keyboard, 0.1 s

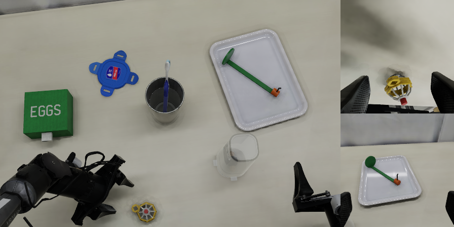R 303 732 128, -12 27 96, 99 4 12, 99. L -116 860 86, 52 85 -10, 56 -25 79, 65. Camera 914, 0 95 31, 100 0 0

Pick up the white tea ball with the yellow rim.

L> x1
